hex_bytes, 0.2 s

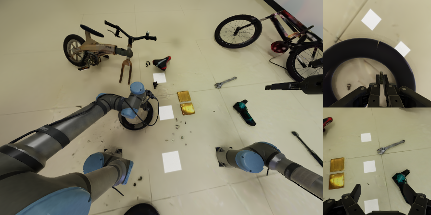R 600 386 272, 1 87 48, 100 -2 1, 88. L -126 720 271, -1 100 -1, 76 0 -65, 10. Camera 807, 3 93 37, 100 -3 0

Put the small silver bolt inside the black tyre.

80080080080080080000376C68596F80D8156FEFF0
